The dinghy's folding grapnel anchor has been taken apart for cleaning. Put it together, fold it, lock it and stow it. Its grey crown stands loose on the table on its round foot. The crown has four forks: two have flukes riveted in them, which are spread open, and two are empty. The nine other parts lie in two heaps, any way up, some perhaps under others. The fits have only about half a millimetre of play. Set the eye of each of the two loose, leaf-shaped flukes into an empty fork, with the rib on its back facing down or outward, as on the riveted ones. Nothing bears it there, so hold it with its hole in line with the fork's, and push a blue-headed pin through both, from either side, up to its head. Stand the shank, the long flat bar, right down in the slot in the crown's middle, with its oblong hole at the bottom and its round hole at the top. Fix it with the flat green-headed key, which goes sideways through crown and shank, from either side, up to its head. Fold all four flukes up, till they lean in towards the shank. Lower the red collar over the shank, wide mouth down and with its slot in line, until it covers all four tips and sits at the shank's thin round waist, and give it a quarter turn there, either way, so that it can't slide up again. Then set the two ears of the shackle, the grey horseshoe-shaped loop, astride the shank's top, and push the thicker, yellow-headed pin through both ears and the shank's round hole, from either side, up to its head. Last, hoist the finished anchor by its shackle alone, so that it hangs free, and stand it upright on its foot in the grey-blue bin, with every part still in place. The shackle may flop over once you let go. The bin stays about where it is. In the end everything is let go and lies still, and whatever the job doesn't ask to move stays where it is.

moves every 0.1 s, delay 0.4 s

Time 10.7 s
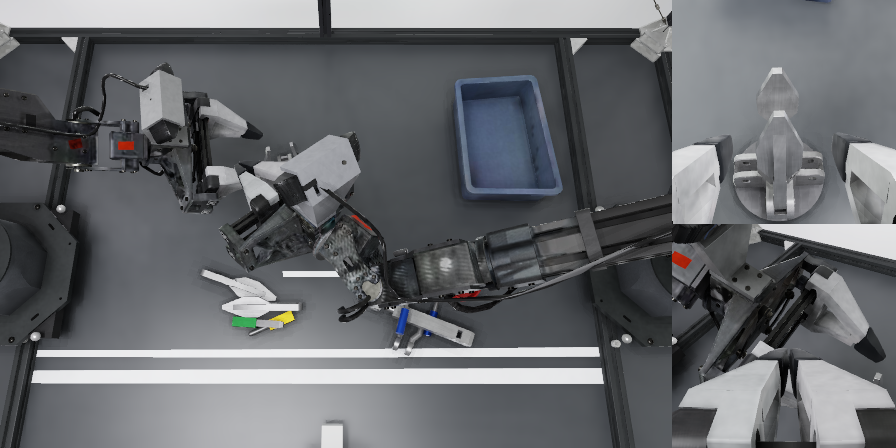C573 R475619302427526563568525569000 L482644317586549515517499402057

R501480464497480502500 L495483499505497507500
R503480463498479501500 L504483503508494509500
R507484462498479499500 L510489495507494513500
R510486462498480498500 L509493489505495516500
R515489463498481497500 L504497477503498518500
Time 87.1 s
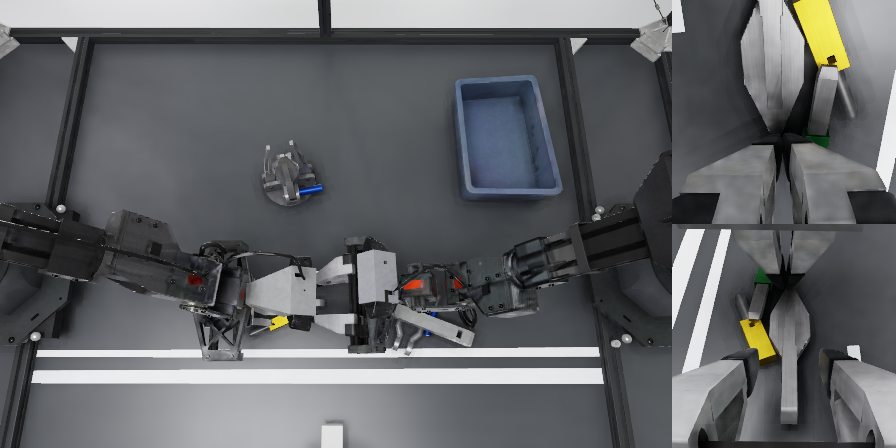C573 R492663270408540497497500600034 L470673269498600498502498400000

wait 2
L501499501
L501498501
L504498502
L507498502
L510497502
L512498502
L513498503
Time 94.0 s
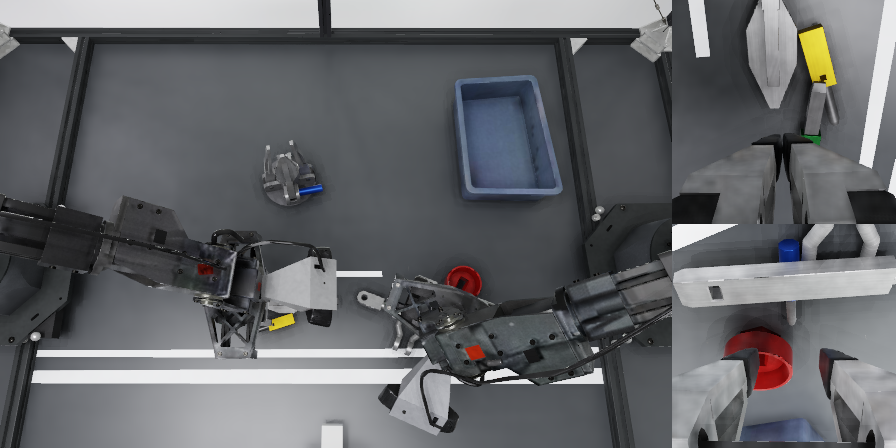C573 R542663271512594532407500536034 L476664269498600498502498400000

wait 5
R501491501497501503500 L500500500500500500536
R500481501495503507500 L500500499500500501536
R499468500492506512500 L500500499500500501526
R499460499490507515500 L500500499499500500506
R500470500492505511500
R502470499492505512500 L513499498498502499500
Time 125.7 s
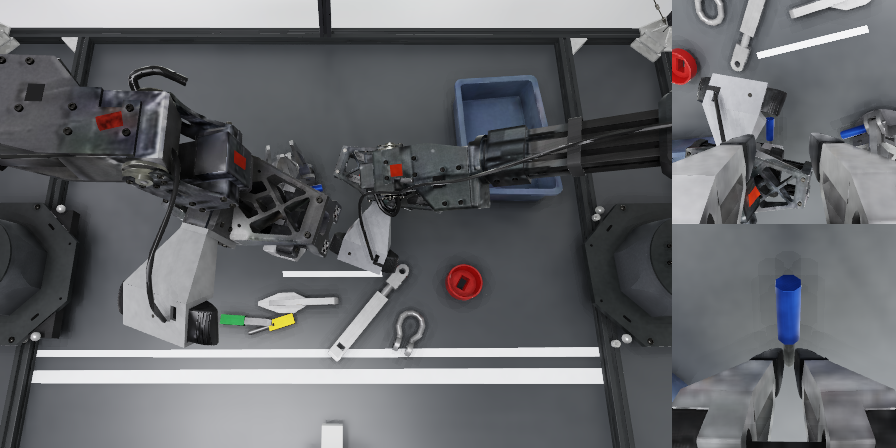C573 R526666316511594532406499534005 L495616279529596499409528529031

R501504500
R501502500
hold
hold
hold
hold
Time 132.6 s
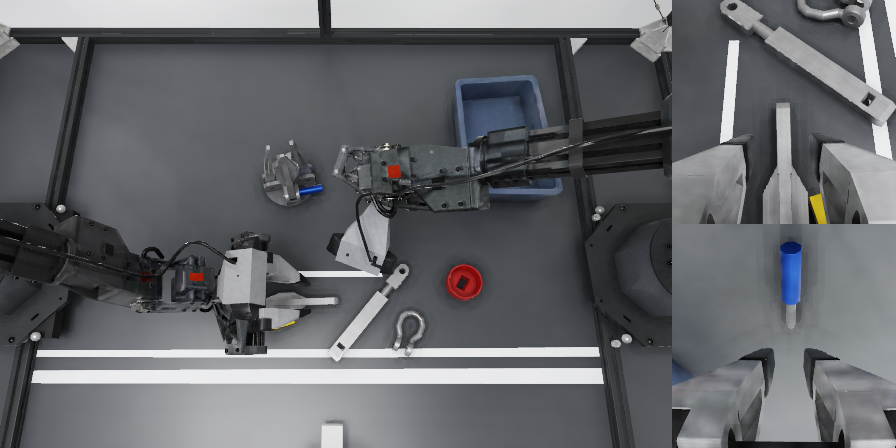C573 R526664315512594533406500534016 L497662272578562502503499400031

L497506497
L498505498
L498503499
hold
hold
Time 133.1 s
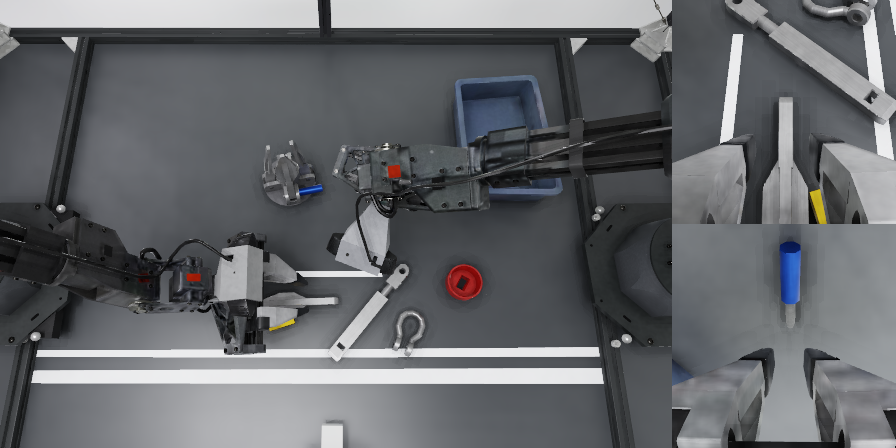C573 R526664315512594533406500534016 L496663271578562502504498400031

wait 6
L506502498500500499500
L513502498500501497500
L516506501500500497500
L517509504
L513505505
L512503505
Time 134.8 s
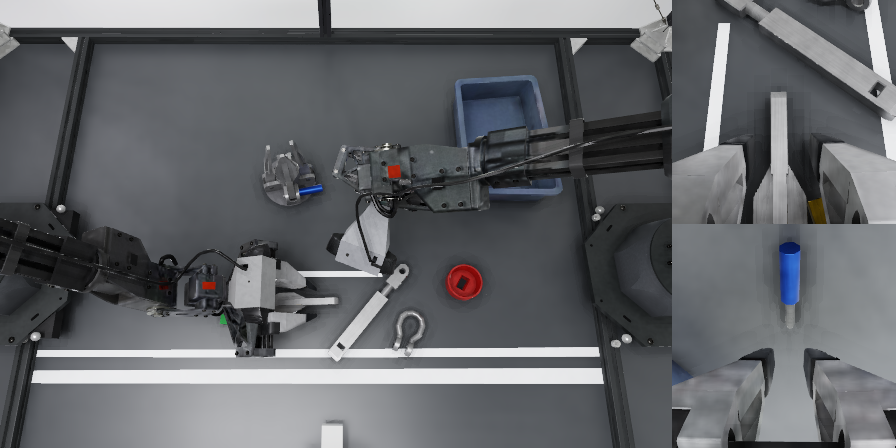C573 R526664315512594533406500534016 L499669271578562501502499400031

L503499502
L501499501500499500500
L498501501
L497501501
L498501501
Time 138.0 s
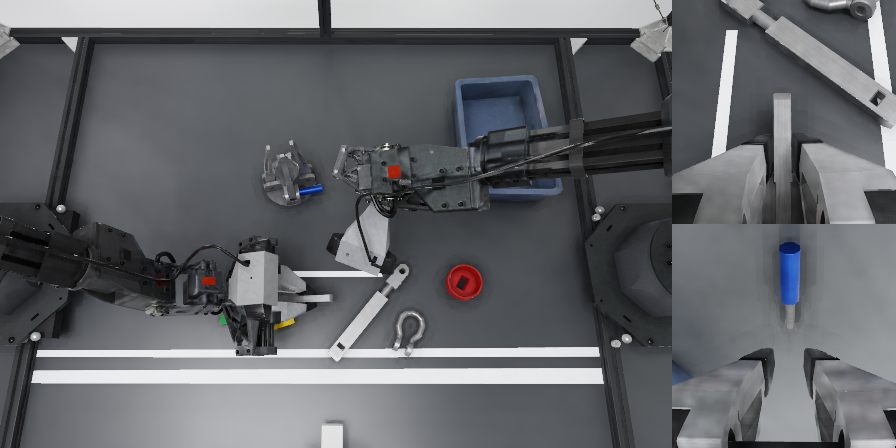C573 R526664315512594533406500534016 L499665271577564502504499400010

L506490500500501497491
L506491500500500497491
L505493501
L506494502
L504496500
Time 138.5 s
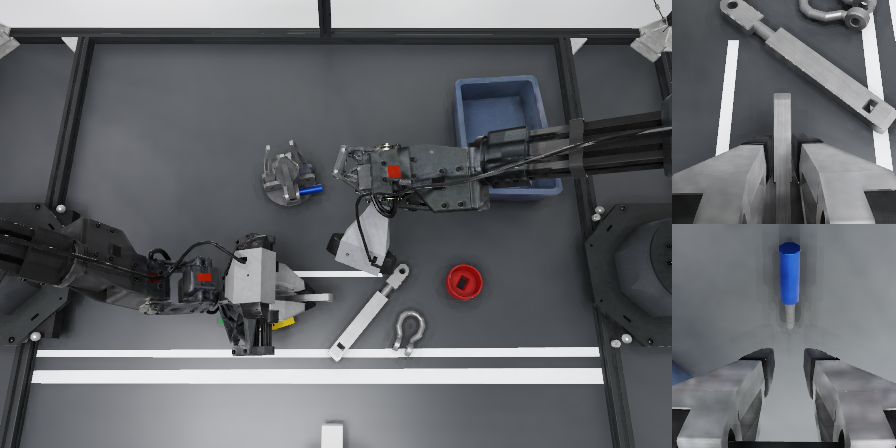C573 R526664315512594533406500534016 L499662271577564501503499400010

L504496500
L503497500
L502498500
hold
hold
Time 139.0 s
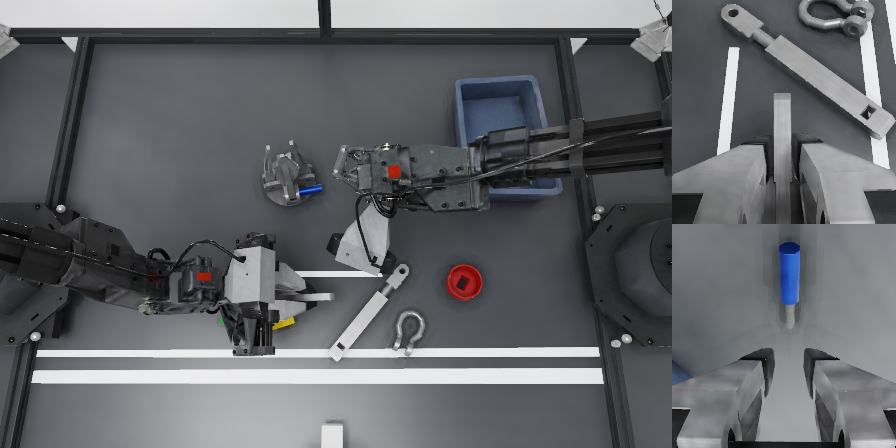C573 R526664315512594533406500534016 L499661271578563502503499400010

hold
hold
R508499498502504500518 L499497504497498502491
R517499495504508499518 L497493508494496503491
R523497490505513500510 L495488513490492506491
R523493488507516502500 L493487518487490508491
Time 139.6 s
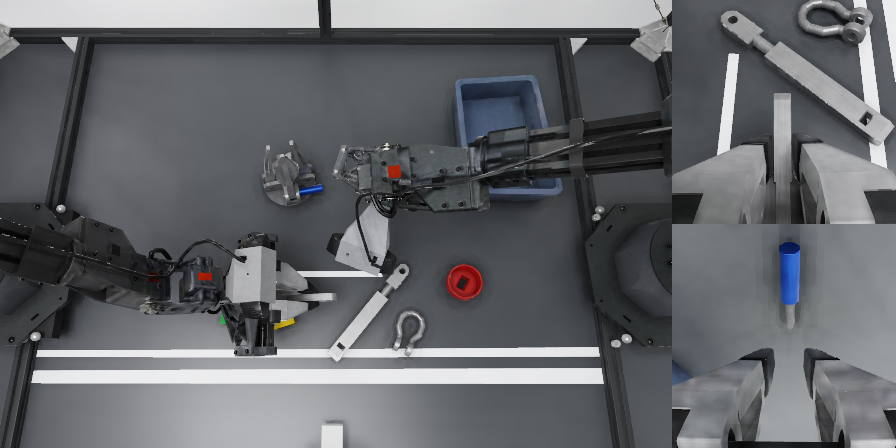C573 R526664315512594533406500534016 L500660271578562502503498400010

R521492489508518504500 L495484519485488508491
R520493490509517504500 L496483520485488507491
R518494492509518504500 L494486517484488508491
R516494494509518505500 L491490514483489510491
R514495495509518505500 L491492513483489511491
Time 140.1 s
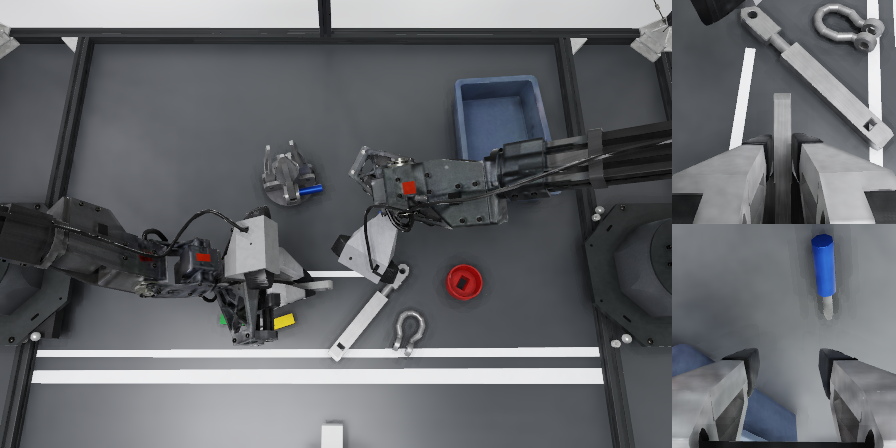C573 R533662312517591537416494553033 L498655276573569500515485402010

R512495496509517505500 L493491513484488511491
R510496497510517506500 L495490513485489510491
R509496497510517506500 L495490513485490510491
R508497497510517507500 L495490513484489510491
R506497498510516507500 L497489513484488509491
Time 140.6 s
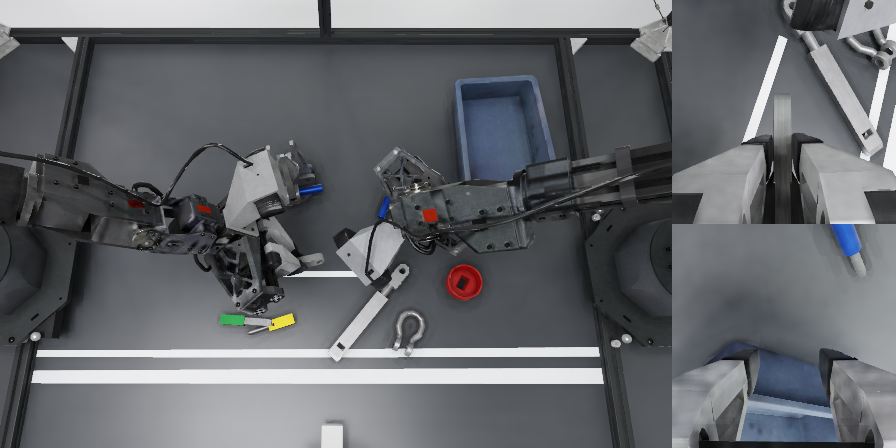C573 R539660309521588543436479574033 L495650282563577494535465413010

R503497499510516507500 L497488513485489509491
R501496499510516508500 L497488513485489510491
R500496499511516508500 L497489513484489511491
R500498500511516508500 L497490513484489511491
R500500499511516508500 L496492513484489511491
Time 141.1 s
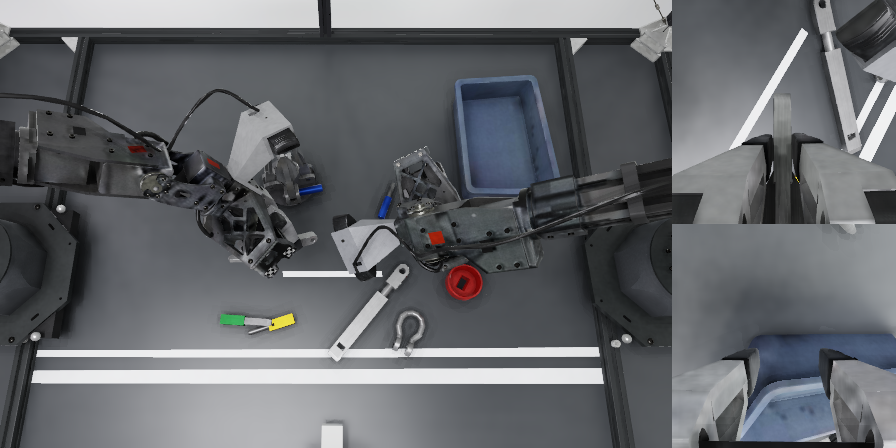C573 R541658308523584549459463583033 L493645287555583486552454428010

R499501500511516509500 L496492513484489511491
R499501500511515509500 L494491513483490512491
R497501500512515509500 L494490514483490512491
R497500500512515509500 L494488515483490512491
R497500500512514509500 L493486515483490512491
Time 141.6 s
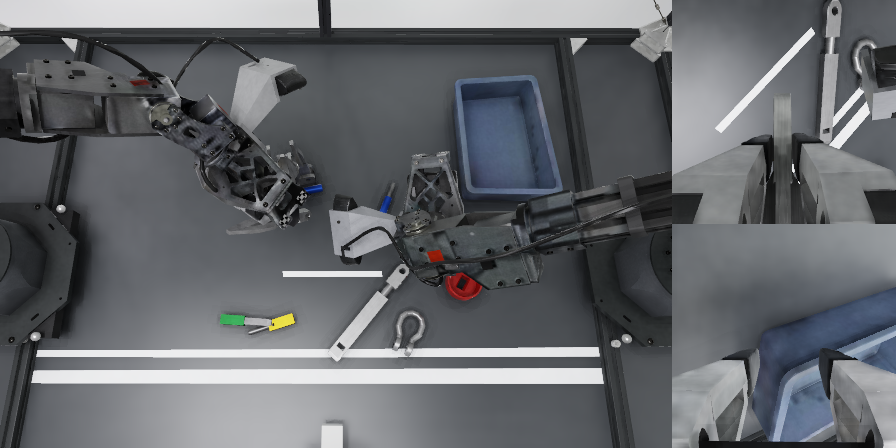C573 R541656307525580555489446583033 L492638293546585476569448450010

R498500500512514509500 L493486516483490512491
R498500500512514510500 L492487516483490513491
R498501500512514510500 L492488518484490513491
R497500500512513511500 L492488519484491513491
R496500501513513511500 L493491520483491513491
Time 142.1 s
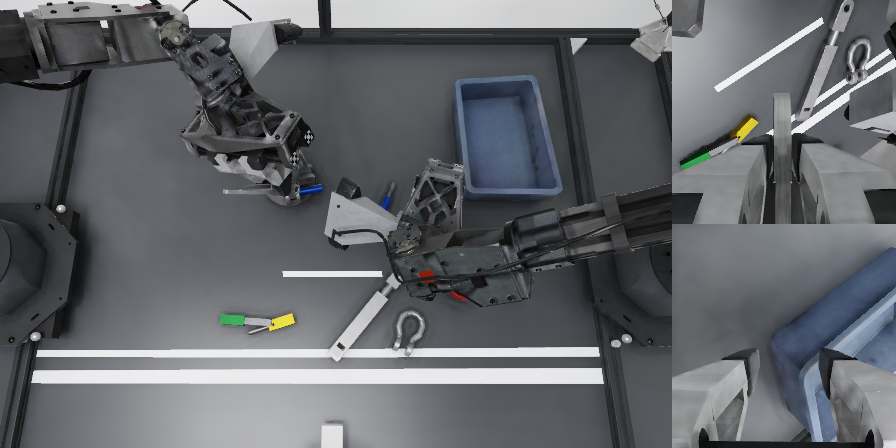C573 R540656306527574561518434573033 L489631299537585462583452473010

R496500500513513511500 L493491522483491513491
R495500500513513511500 L494495525483491513491
R495500500513512512500 L495499526483491514491
R495501500513511512500 L497504529484492514491
R495500500513511512500 L498507529484492514491
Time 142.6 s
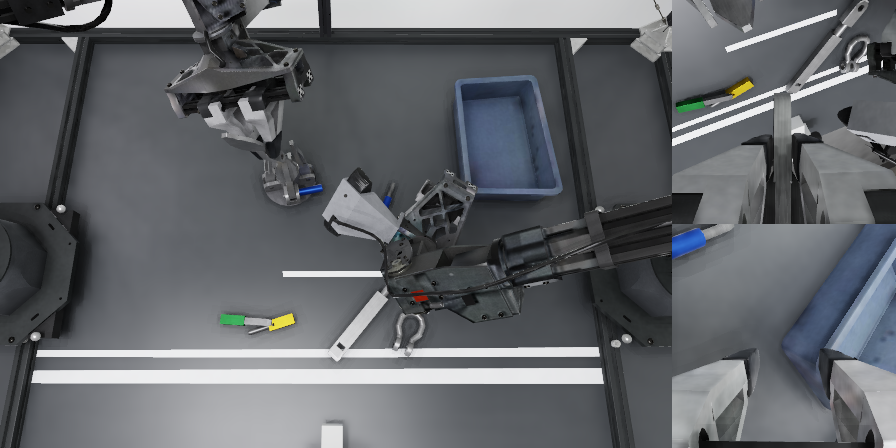C573 R539655306528568568548429552033 L485624309528580447594466498010

R493501499512511512500 L498515531484492513491
R493501500513512513500 L498520532485492513491
R492502500513511513500 L498530524488494510491
R492503500513511513500 L499536514491497507491
R491503500513510513500 L499540506494498504491
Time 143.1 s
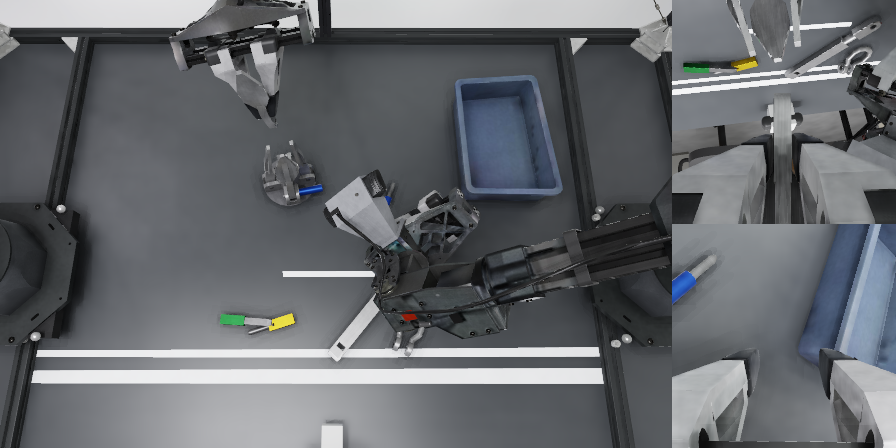C573 R537655305529563573568433531033 L484625320521573435598485515010

R490503500513510513500 L500541502496499502491
R493502501509506509500 L499529498497500501491
R493503501509506509500 L498531496497500502491
R492504501510508511500 L497534493497500502491
R494503501509506508500 L497528493496500502491
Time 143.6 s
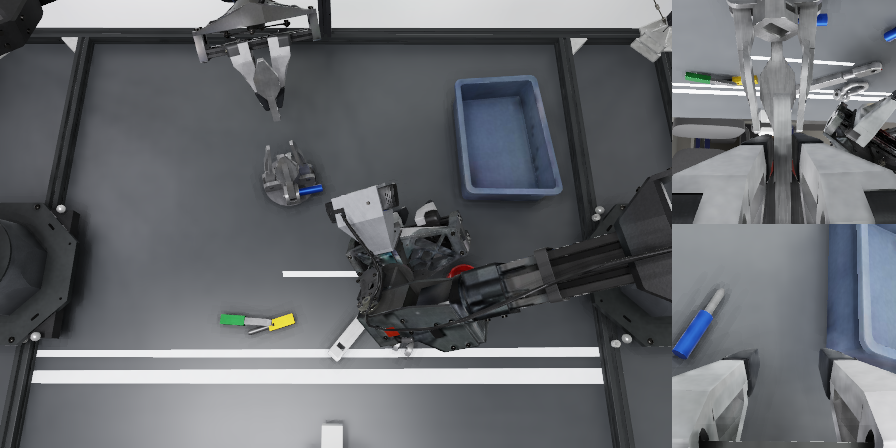C573 R533656304529556577585447506033 L484638329519568429597497523010

R493504500509506509500 L497522490497500502491
R490505499511508512500 L498519487496501502491
R488508499513509514500 L498514488496501502491
R487509499513508514500 L499508490497501501491
R491506500509505509500 L498505491497501501491
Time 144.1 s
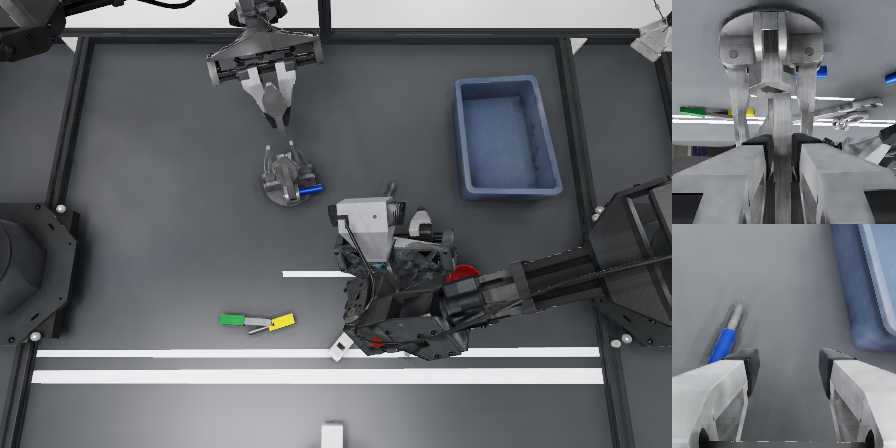C573 R530657304530552580592462491033 L484650329519568429597497524010

R493505501507505507500 L497504492496501501491
R493505501507505507500 L497502492496501501491
R494506502508504507500 L498502493497501501491
R495505502507504506500 L498502494497500502491
R495505501506504506500 L499502495
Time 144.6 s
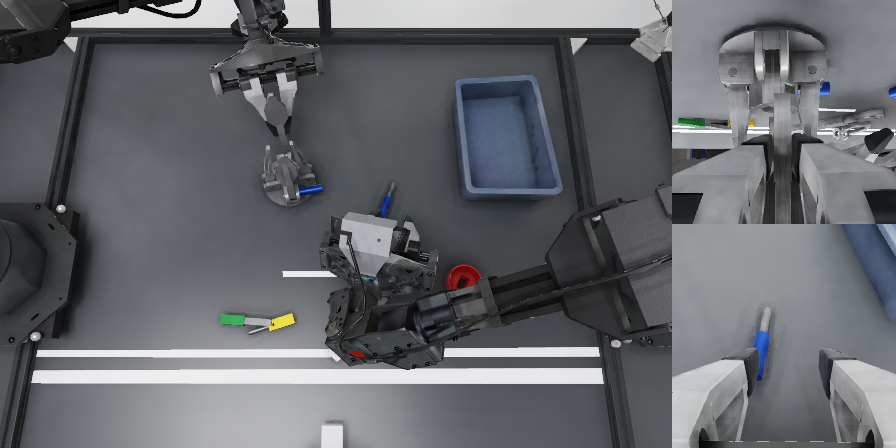C573 R525660303530546583595483475033 L485654328519568429597497524010

R494505501506503506500 L499501497
R495505501506503506500
R497503502505502504500
R499500501503500501500
hold
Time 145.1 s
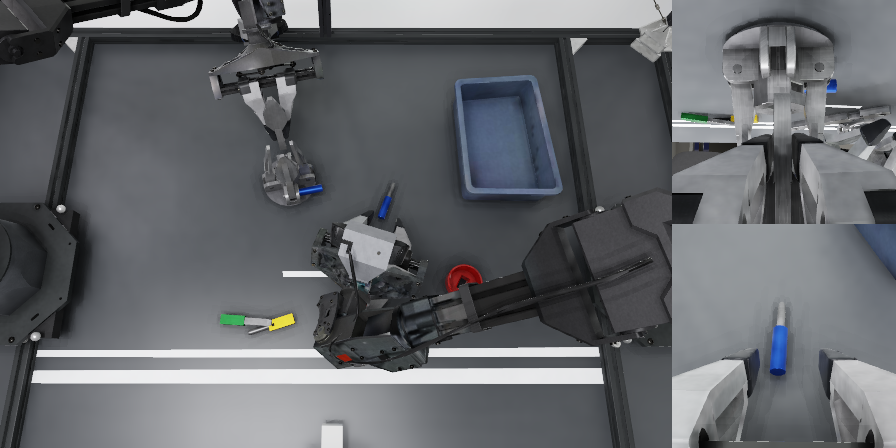C573 R522663303531543585594496467033 L484654327518566427597498523010

hold
hold
R504504507503501499490
R508509512503502498490
R510514515502502497494
R509516516501502498500
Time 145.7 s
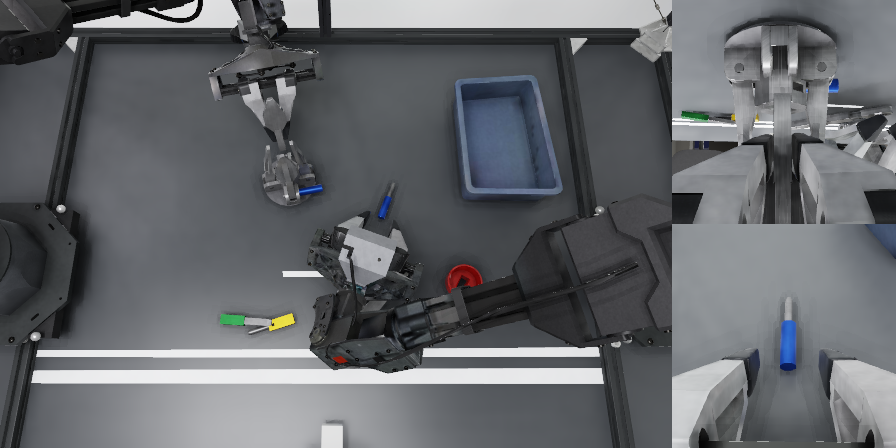C573 R521664303531542585594500466033 L484654326518566427597499523010

R507512513
R506511511
R506511510
R505509508
R506507509
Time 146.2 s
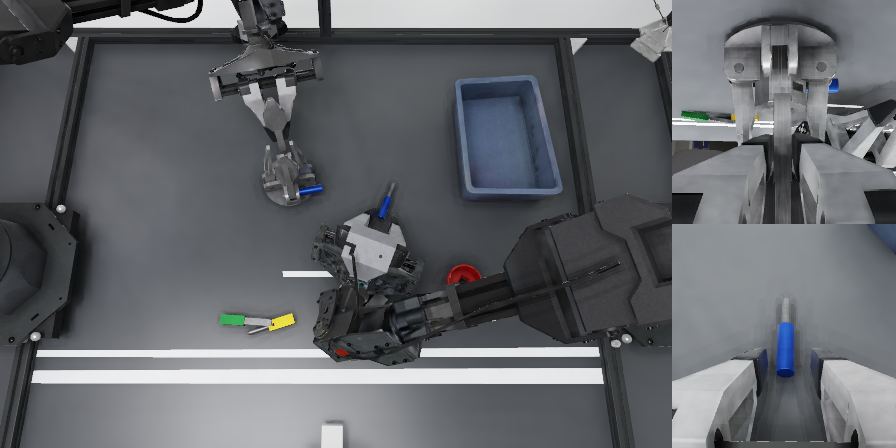C573 R523668306532540586594500465024 L484654326518566427597499523010

R506507509
R506506508
R503504505
R500502502501500499500
R498502499500500500500
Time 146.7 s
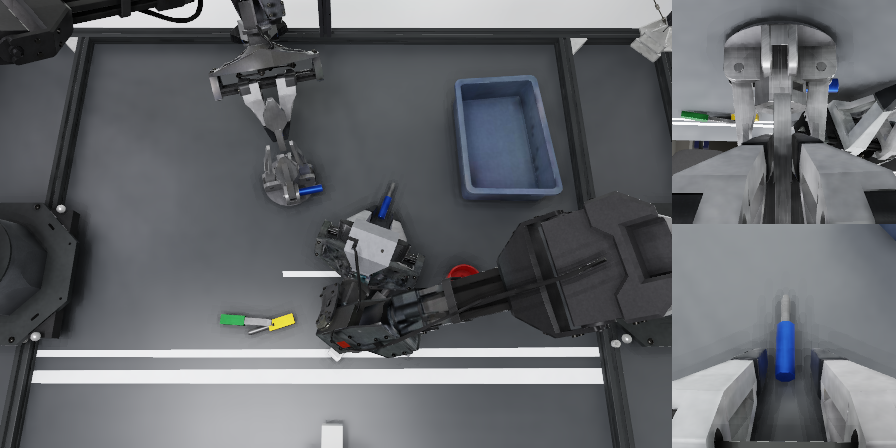C573 R524671308532540586594500465024 L484654326518566427597499523010

R497501499
hold
hold
R501502501
R501501501
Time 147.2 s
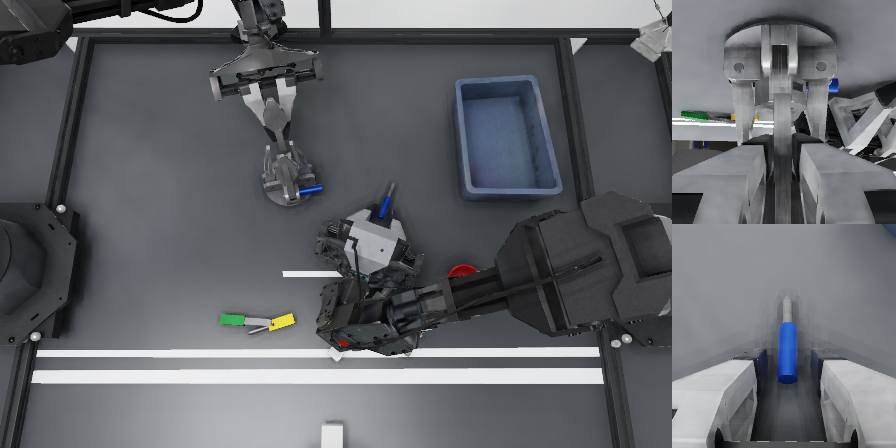C573 R523671308532540586594500465024 L484654326518566427597499523010

R501502501
hold
R501502500
R501501501
R501501501
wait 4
R501501500500500500477
R501500500500499501477
R501501501500500500490
R501501500500500500491
R501500500500500501491
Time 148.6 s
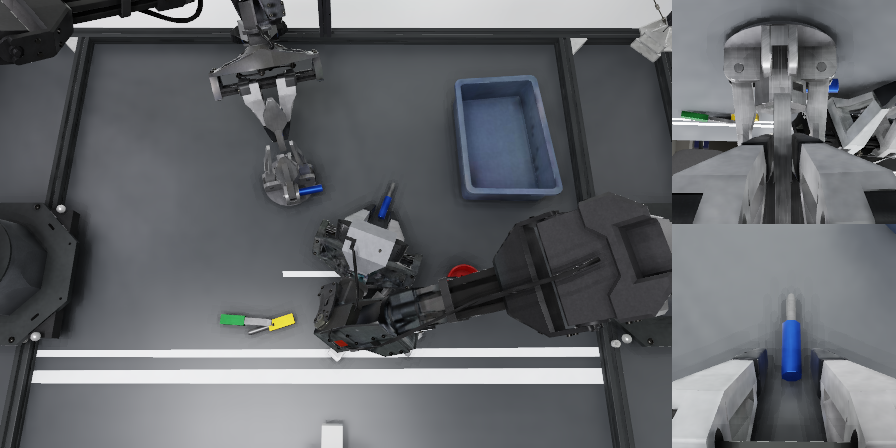C573 R523671308532540586594500465017 L484654326518566427597499523010

R501500500500500501491
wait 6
R501497500
R500492500
R500480500
R500469500
R498463500
R498464500
R498474500
R498482501
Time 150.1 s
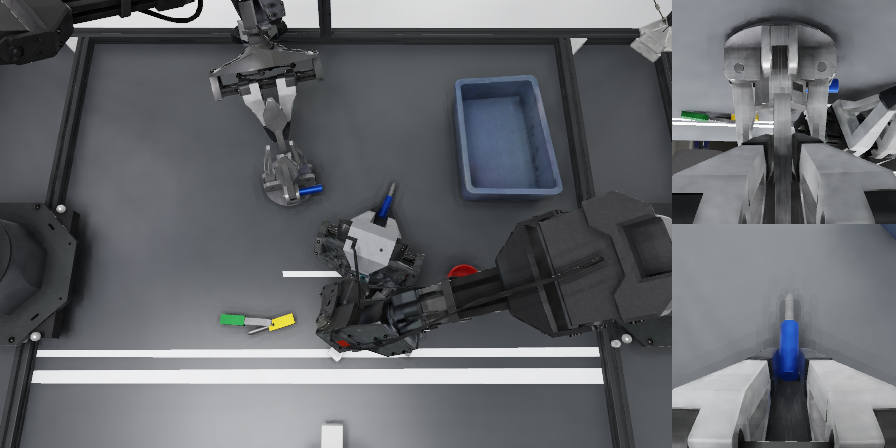C573 R523670308532540586594499465010 L484654326518566427597499523010

R498488501
R498488501
R499488500
R498491501
R499495501
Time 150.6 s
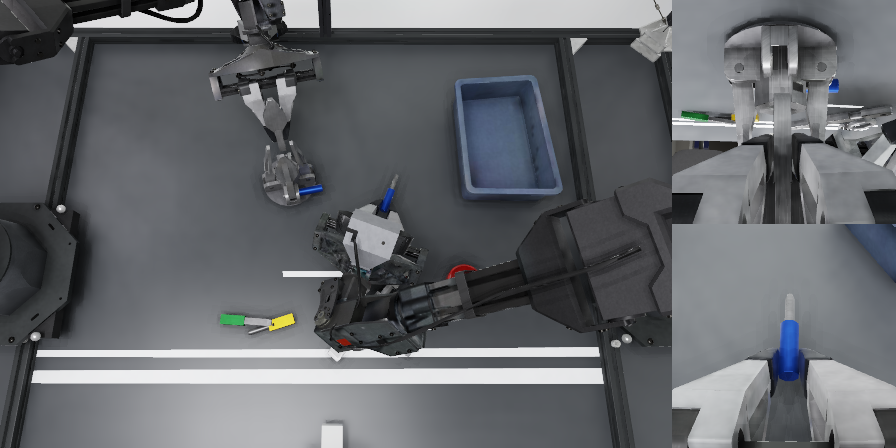C573 R523662308532540586594499465010 L484654326518566427597499523010

R499498501
hold
hold
hold
R499496506497497500491
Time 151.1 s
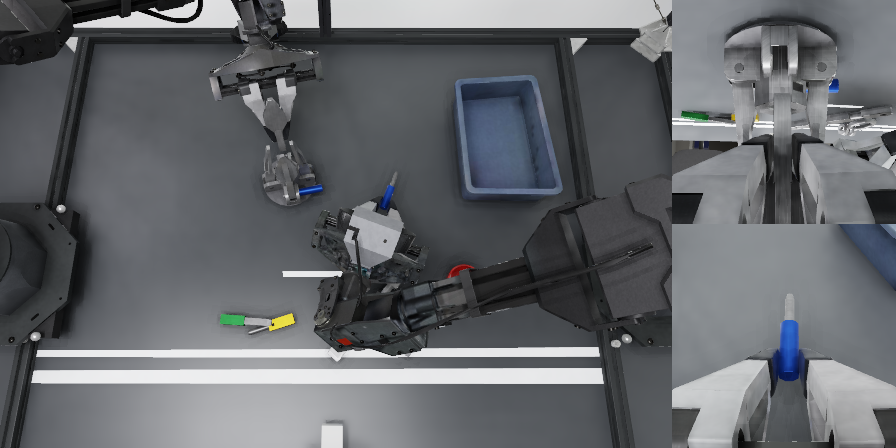C573 R523660308532540586594501465010 L484654326518566427597499523010

R498493512494494500491
R498490520490490501491
R496490524488487502491
R495492525487485502491
R494495524487483501491
R493499521488482501491
R492500519489482501491
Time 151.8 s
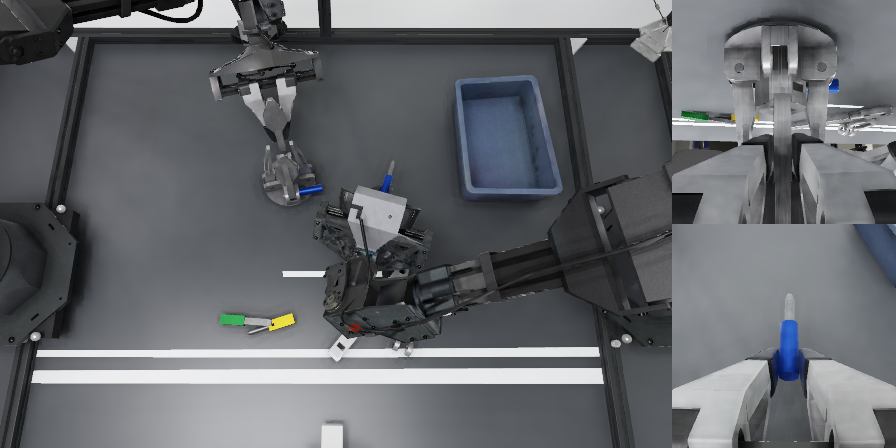C573 R522656314522549584597498477010 L484654326518566427597499523010

R491504517489481501491
R489506515490480501491
R488507513491480501491
R487508512492479501491
R487508510492479501491
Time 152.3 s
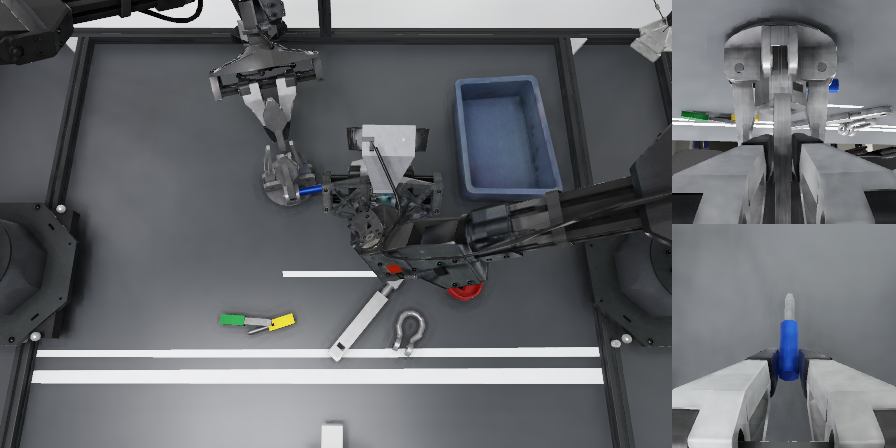C573 R519654322501563578600497501010 L484654326518566427597499523010

R486509509493479501491
R486509506494479501491
R486509505494479502491
R486508503494479503491
R487507502495478503491
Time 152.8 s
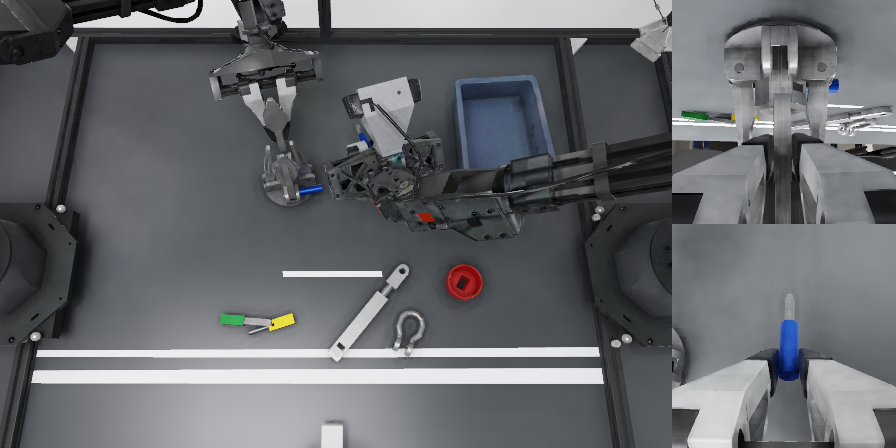C573 R514656329478572566595499533010 L484654326518566427597499523010

R488506501496478503491
R489506499496478503491
R490504496496479504491
R491503495497479505491
R492502495497479506491
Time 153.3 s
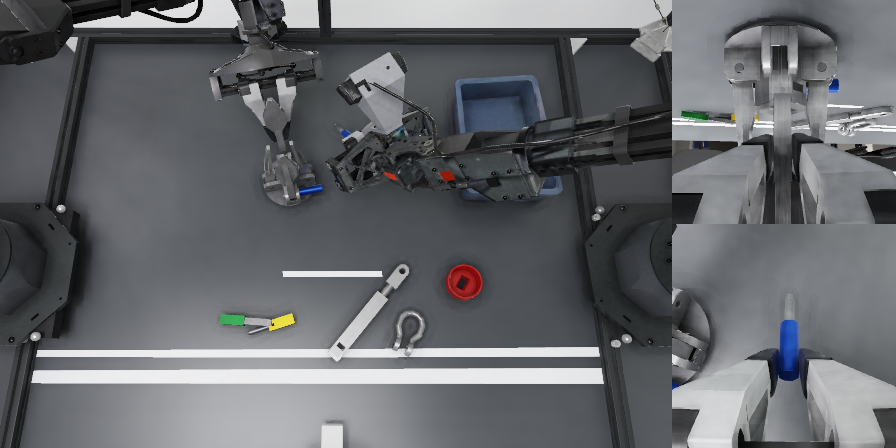C573 R509658331457575550579504562010 L484654326518566427597499523010

R493502494497478506491
R494502494498479507491
R494500493498479508491
R494501493497481509491
R495502493497481509491
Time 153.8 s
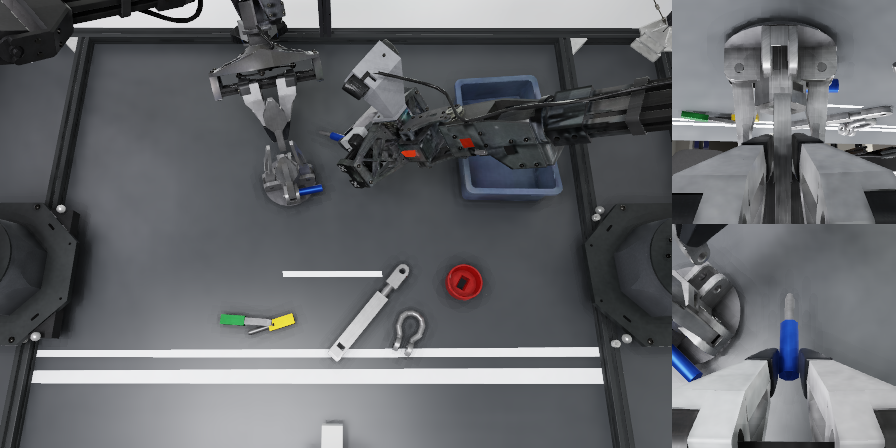C573 R506658331437572528551511585010 L484654326518566427597499523010

R496505494498481509491
R497509495497481509491
R497511497497481510491
R496511499497481512491
R495512503497483513491
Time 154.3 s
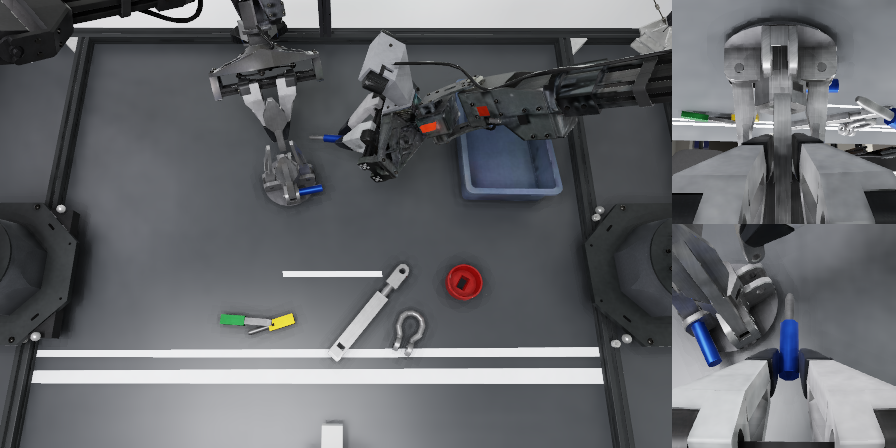C573 R504656330424564509523513597010 L484654326518566427597499523010

R496514505496483514491
R495517504496487512491
R494517503496491510491
R493515500497494507491
R493510499497496506491
